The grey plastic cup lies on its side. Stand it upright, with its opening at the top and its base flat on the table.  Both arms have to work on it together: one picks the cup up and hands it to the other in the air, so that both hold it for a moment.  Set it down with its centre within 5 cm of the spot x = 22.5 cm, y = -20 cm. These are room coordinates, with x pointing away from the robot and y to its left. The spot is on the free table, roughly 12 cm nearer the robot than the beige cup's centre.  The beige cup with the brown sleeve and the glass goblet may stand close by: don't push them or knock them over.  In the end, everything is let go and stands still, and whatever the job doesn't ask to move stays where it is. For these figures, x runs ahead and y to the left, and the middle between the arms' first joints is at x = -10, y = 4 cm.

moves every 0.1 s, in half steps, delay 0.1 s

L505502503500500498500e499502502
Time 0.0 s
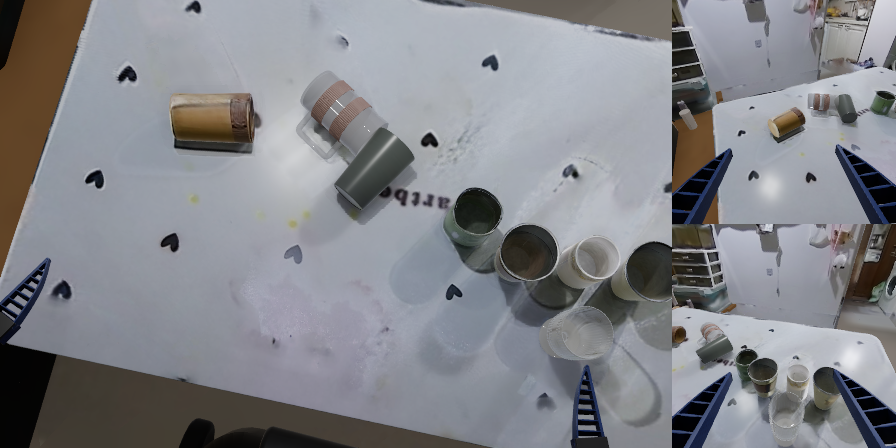C578 R587697250495526596600497506102e552658131 L412701288557527578581497441102e415685185

L522510513495504495500e499506513
L546522530489508488500e496512528
L572528545486514483500e496518542
L595536554481516480500e496522552
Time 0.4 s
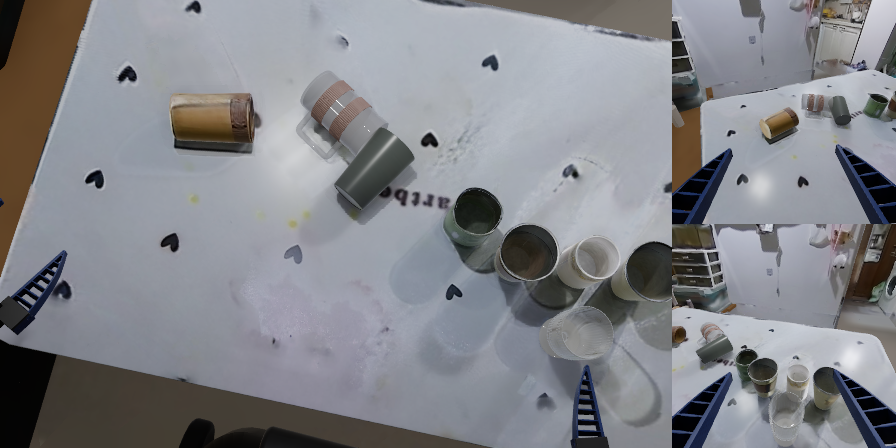C578 R587697250495526596600497506102e552658131 L418704292561528574578489439102e415687189

L617538559477520479500e497524564
L637540558473524480500e497524575
L653540556470528485500e499522584
L665540547469530489500e501518592
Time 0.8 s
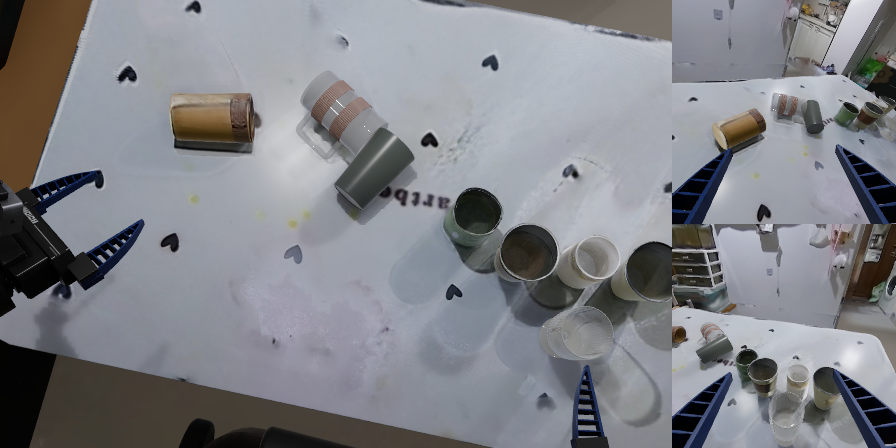C578 R587697250495526596600497506102e552658131 L442713303575531559566466433102e414691202

L671536538468530495500e504512598
L670538524466530504500e509506599
L663538513470530511500e512500602
L651540504474526519500e514494602
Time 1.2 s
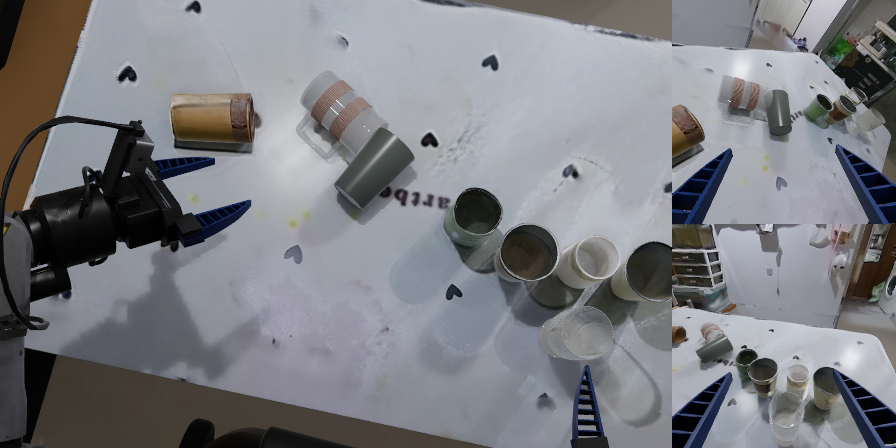C578 R587697250495526596600497506102e552658131 L475722309584542534553448433102e415693221

L633542497478522528500e517486599
L610544495483520533500e519480596
L587546496488516536500e520474592
L564546501495510538500e517470582
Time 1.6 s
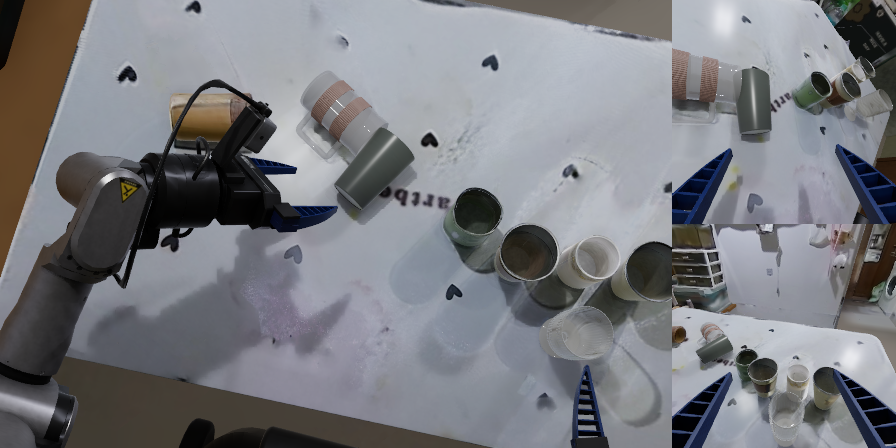C578 R587697250495526596600497506102e552658131 L502733309575565512556448435102e419690242

L543542508500506537500e517468574
L524540515506502535500e516466566
L511534522510500533500e514466558
L502528526511500530500e514468552
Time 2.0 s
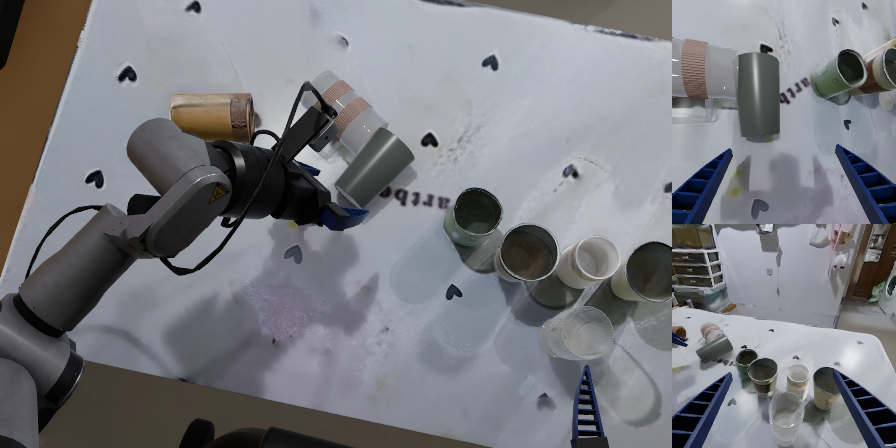C578 R587697250495526596600497506102e552658131 L507741311557581513566465434102e422684255

L494520528512498526500e512470542
L494514526511498520500e508474533
L493508522510498514500e507482523
L495504515506498509500e503488514
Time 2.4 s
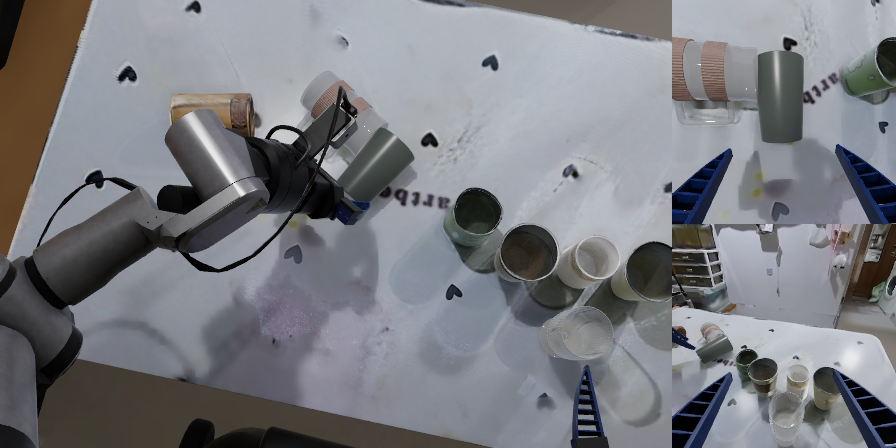C578 R587697250495526596600497506102e552658131 L506745316544588520572480433102e424679262

L497502507e501494506
hold
hold
hold
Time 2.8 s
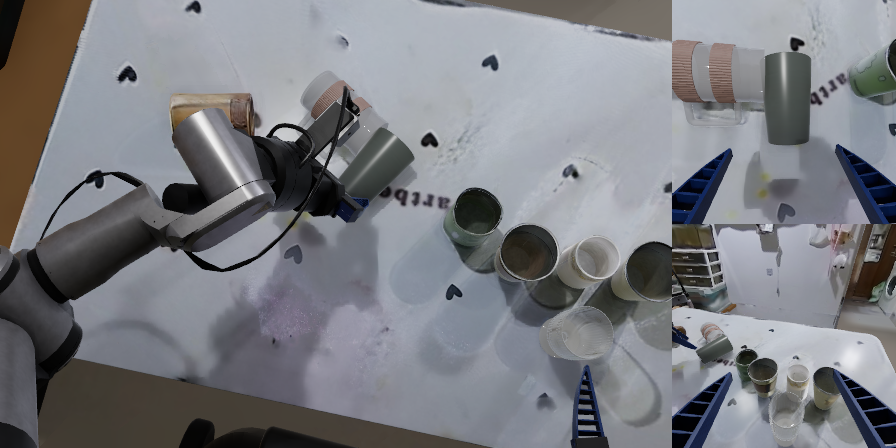C578 R587697250495526596600497506102e552658131 L506745317542588521572481433102e424678263

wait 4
L507510503500500500478
L514518505500500498478
L519524502500500498488
L519524502
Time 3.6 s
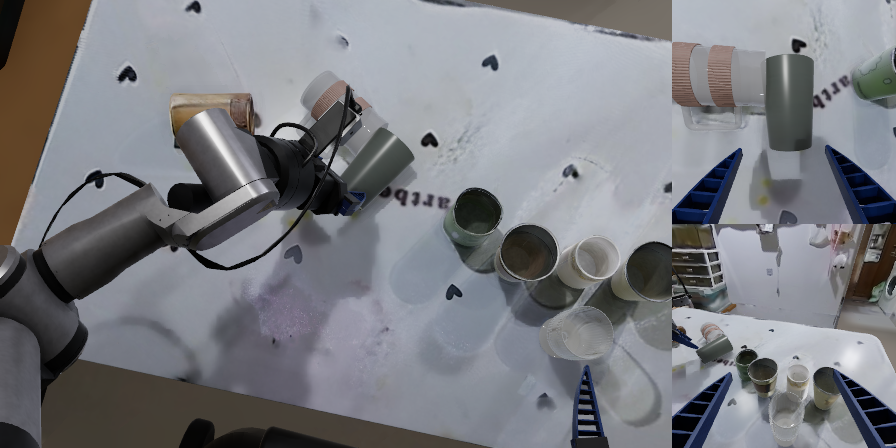C578 R587697250495526596600497506102e552658131 L507748318543588522572481433082e426678263

L521524501
L519522504
L515516503
L513516503
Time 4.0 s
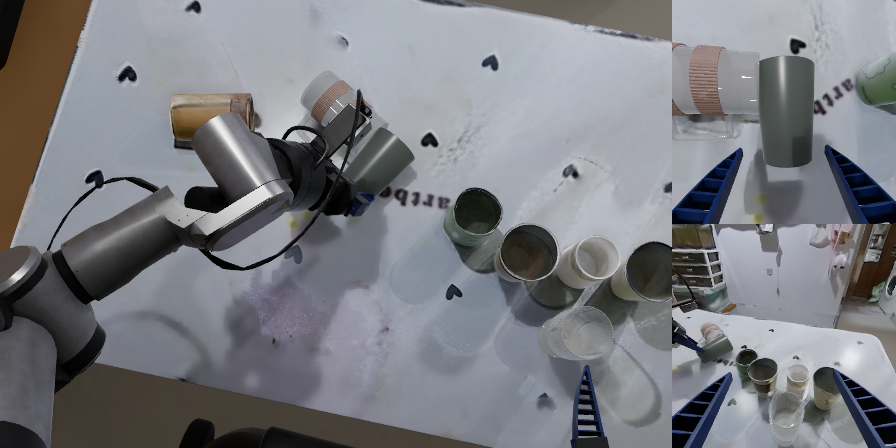C578 R587697250495526596600497506102e552658131 L511753319543588522572481434081e431680263

L515522505
L515526505
L515526503
L515524505
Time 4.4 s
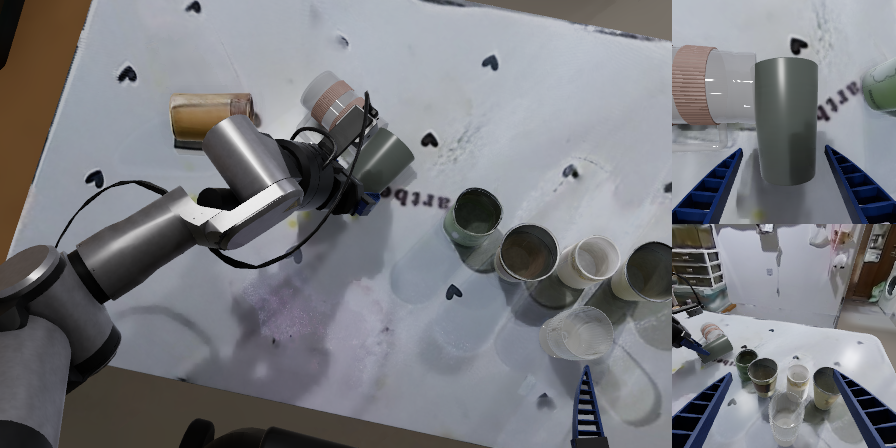C578 R587697250495526596600497506102e552658131 L513757320543588522572481434081e435680263

L515524505
L513516501
L510512498498498500493
L508508500500498500494
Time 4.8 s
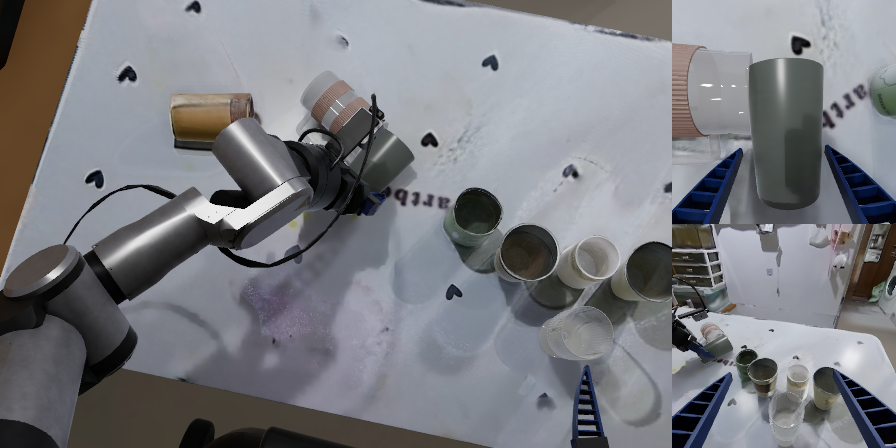C578 R587697250495526596600497506102e552658131 L515761321542588522573481434079e439681264

L504504501500500500470
L502502500500500498473
L501500498500500498484
L501500498498500500486
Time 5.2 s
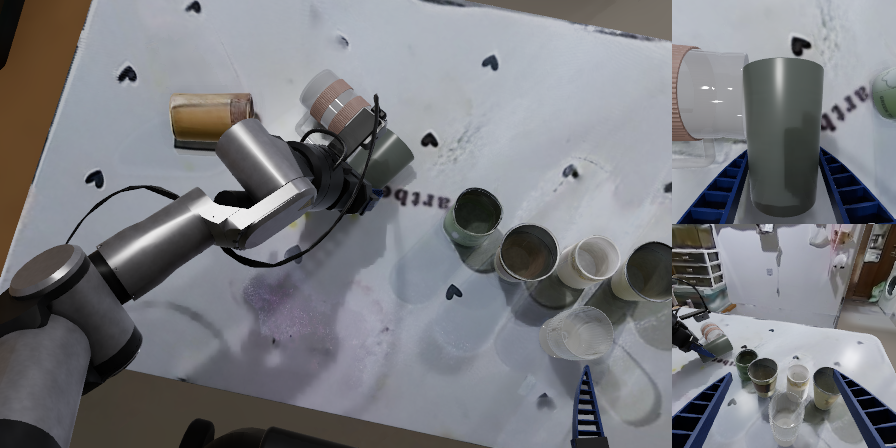C578 R587697250495526596600497506102e552658131 L516761321543588522573482434063e440681264

L501500498498500500486
L501500498500500500486
L503482495501500498490
L503464493503502495490
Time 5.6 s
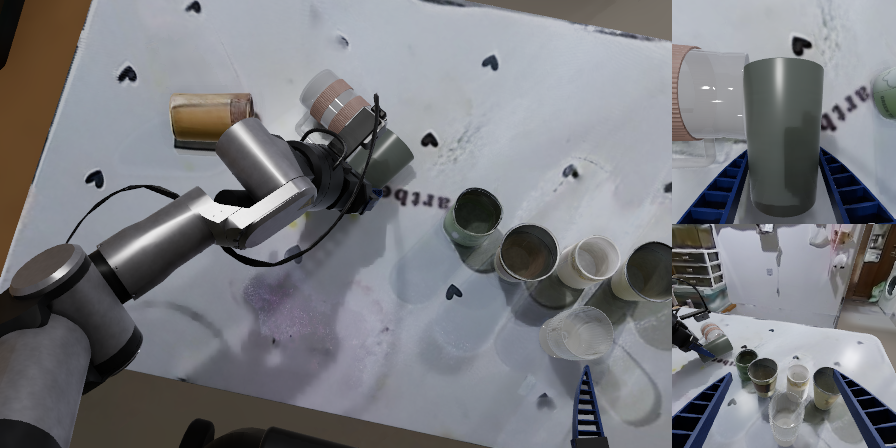C578 R587697250495526596600497506102e552658131 L516760321543588523573482434063e438681263

L502458491512510489490
L502458489521516483490
L502464481525520482490
L503466477525520482490
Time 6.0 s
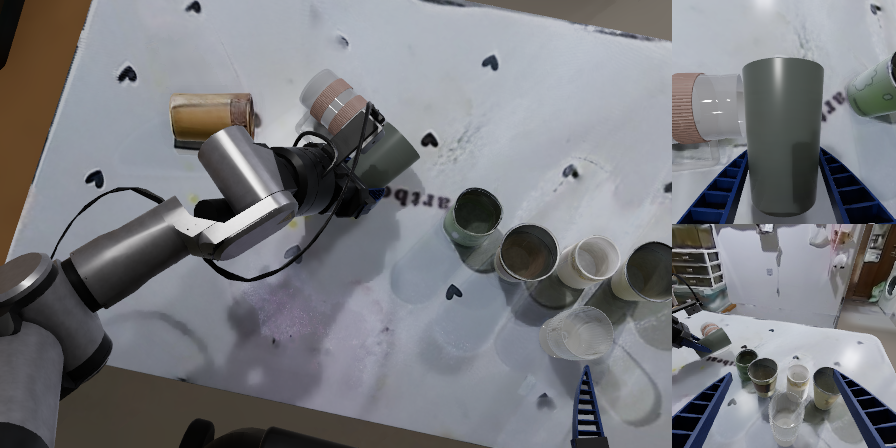C578 R587697250495526596600497506102e552658131 L516752320552581528565484426063e430682261

L503468470522518480490
L502472467522518480490
L503476462525520482490
L503478460525520482490
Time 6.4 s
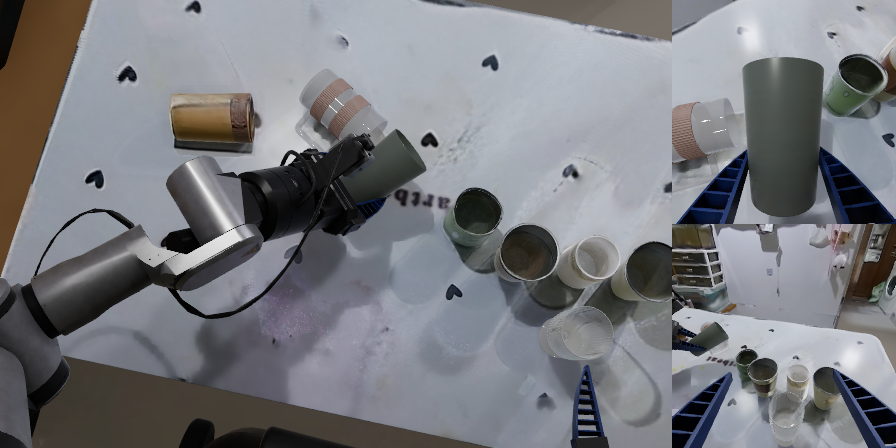C578 R587697250495526596600497506102e552658131 L518744315568565534550492414063e418682255

L505478460522520480490
L503478462522520480490
L503478462523518482490
L503480460523518482490
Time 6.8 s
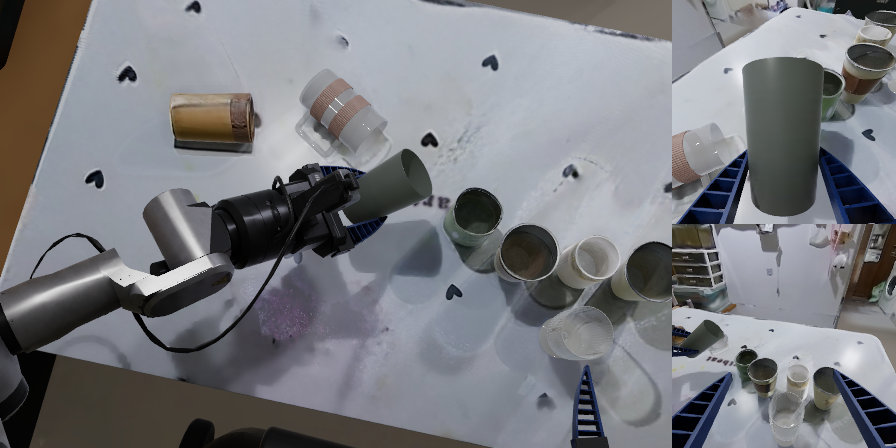C578 R587697250495526596600497506102e552658131 L519740309580551533538501408063e411680253

L507474461522520480490
L504478464525522484490
L504478466525522484490
L505480462525522484490
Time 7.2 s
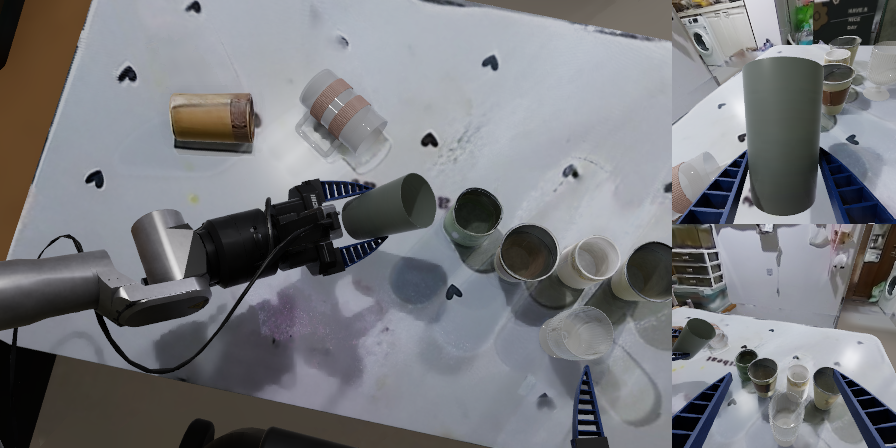C578 R587697250495526596600497506102e552658131 L520734301590533529526513404063e408671260

L506480464525520484490
L506478464525520482490
L508476463524520480490
L506476466525520482490
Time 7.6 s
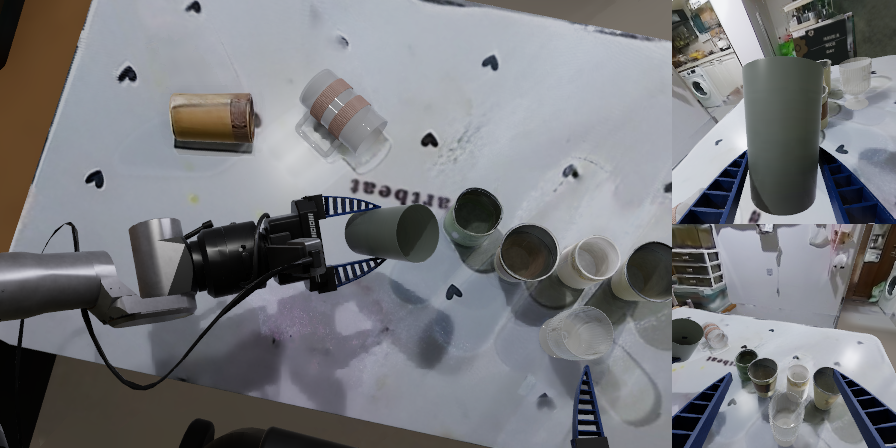C578 R587697250495526596600497506102e552658131 L521729294597516520515529405063e411670263

L506482472519516485490
L505486478514512489490
L504492489507506494490
L503496497
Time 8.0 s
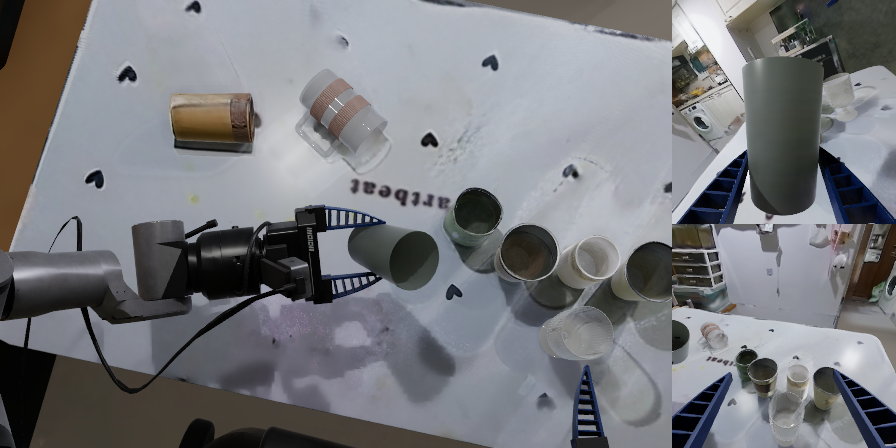C578 R587697250495526596600497506102e552658131 L521726289599505511508540409063e414672263

hold
hold
R493500506500498502500e505504503
R471500523501490506500e518514508
R439498545505478511500e539528518
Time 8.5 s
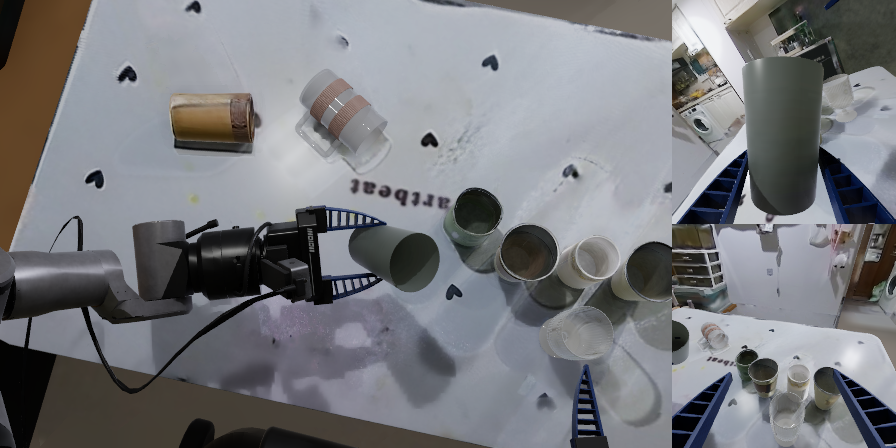C578 R586698251494526596600498507102e553659131 L522725289599504511508540409063e414672263

R410492564506466515500e556540530
R389492571504458516500e572548543
R373490571501452514500e583552556
R360492562496448511500e590550569
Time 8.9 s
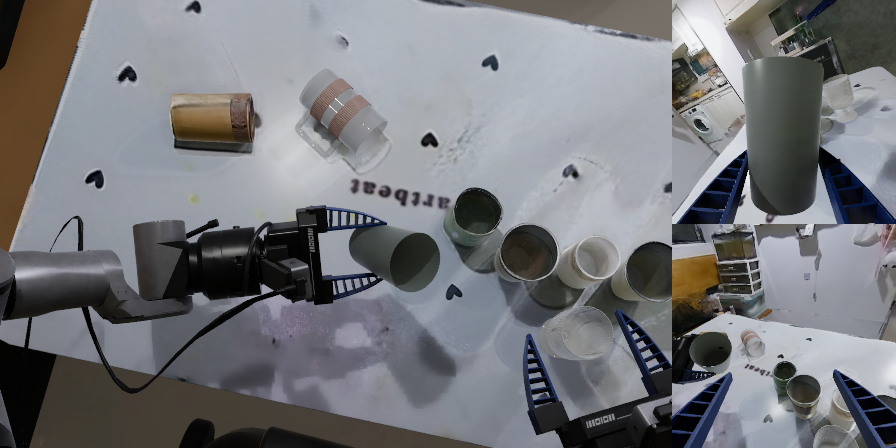C578 R567697263468523592595508530102e565666138 L522725289599504511508540409063e414672263

R362494551493446504500e596544584
R371498539491446496500e597536596
R387506527487448489500e595524605
R410518517485456481500e589512608
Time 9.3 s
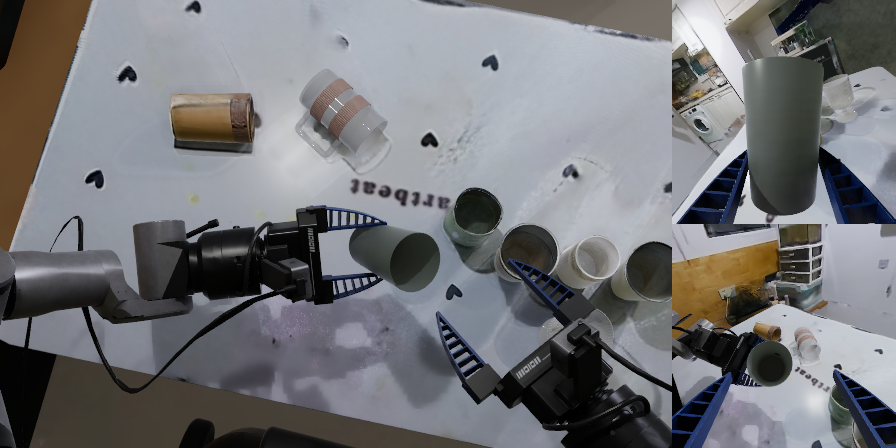C578 R541698271438529573578514561102e583674154 L522725289599504511508540409063e414672263

R438522515486464475500e581498606
R462524513485470473500e571486602
R485524516489478470500e561478594
R502524518491486469500e549474579
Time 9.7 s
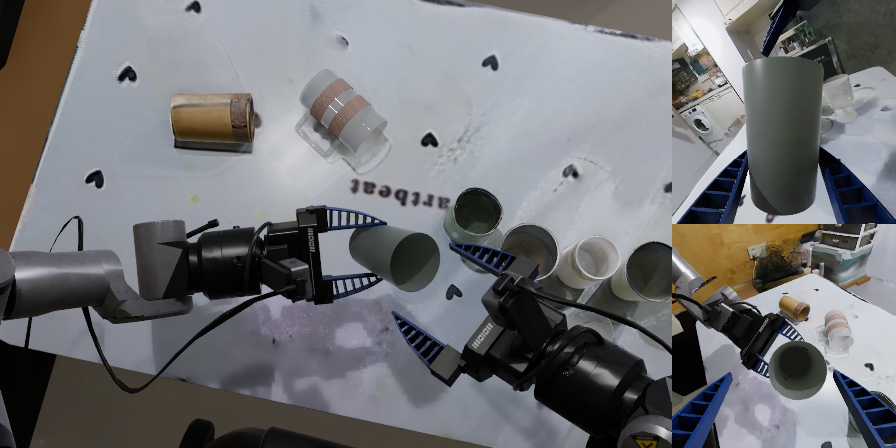C578 R530703275430550551563509577102e599673176 L522725289599504511508540409063e414672263

R510518518494492473500e537474563
R512510518497496480500e526478547
R509506510499498488500e515486527
R505504503e507494513
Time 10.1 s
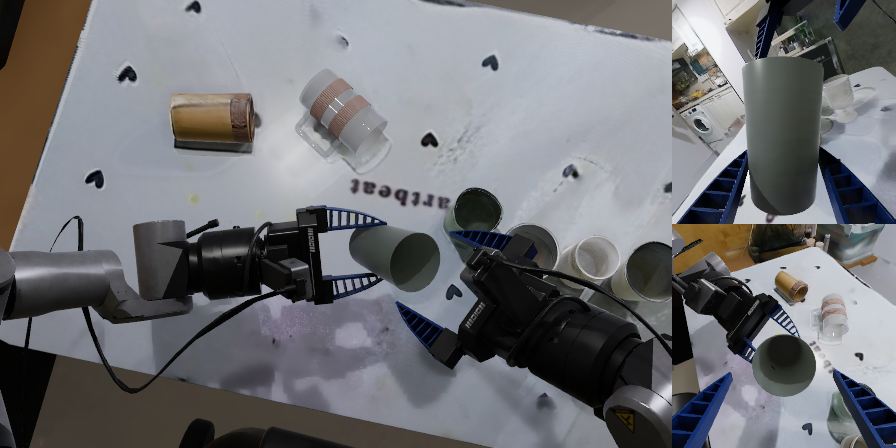C578 R532706278436561547562503579102e605669185 L522725289599504511508540409063e414672263

hold
hold
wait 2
L509490494
L517480486
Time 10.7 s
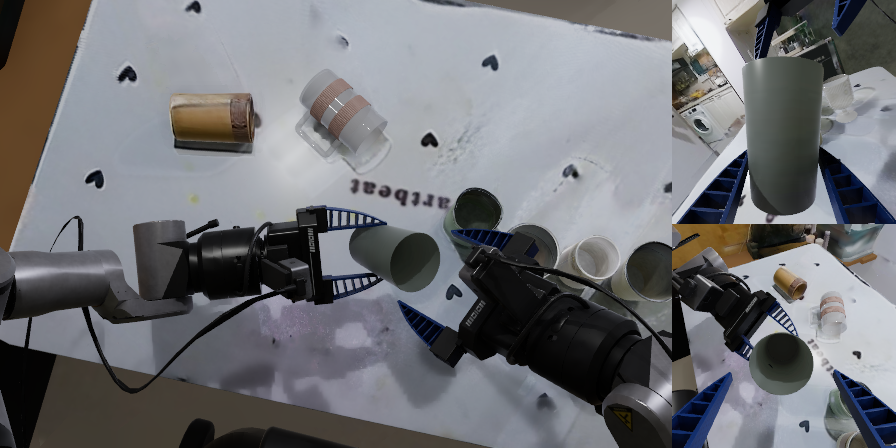C578 R533706278437562547561502579102e606668186 L522725288599504511508540409063e414672263

L528468479
L531464476
L528468479
L519476483
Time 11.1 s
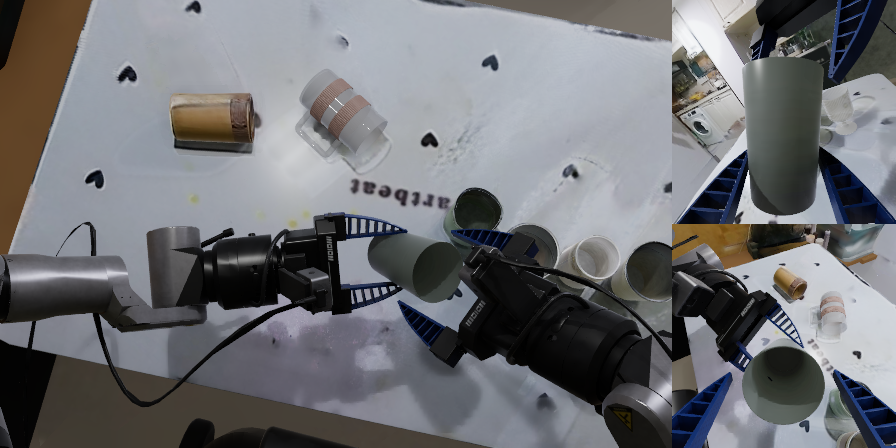C578 R533706278437562547561502579102e606668186 L528719284599504510508541409063e412671263

L506492492
hold
L496504501
L496504501
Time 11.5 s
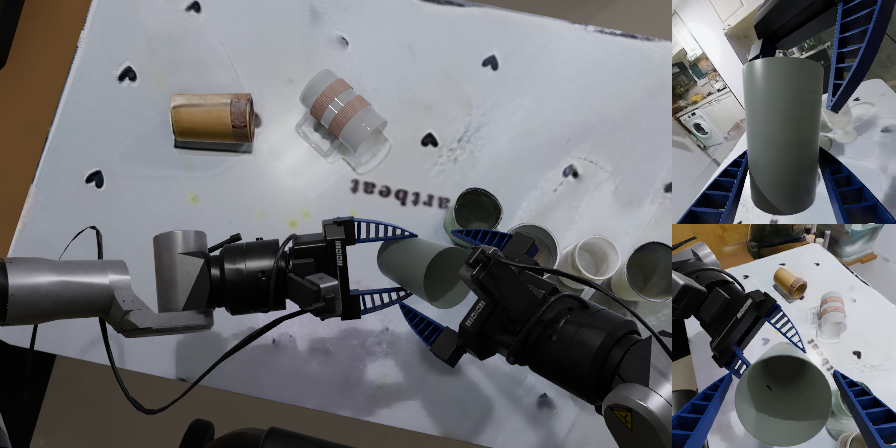C578 R533706278437562547561502579102e606668187 L530716283599504510508540409063e412671263

L496504501
L496504501
L496504501
hold
R500500500498500500460
R500500500500500500460
R500500500500500500468
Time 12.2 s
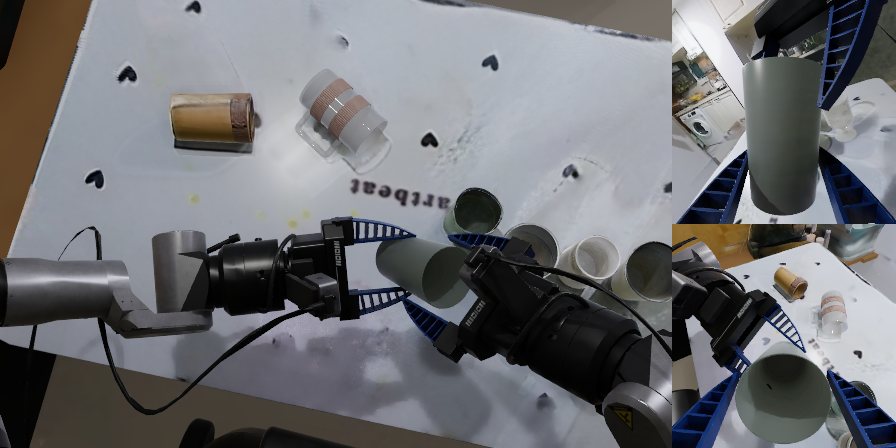C578 R533706278437562547561503579073e606668187 L530716283599504510508540409063e412671263

R500500500500500500485
R500500500500500500486
R500500500500500500486
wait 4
L500500500500500500523
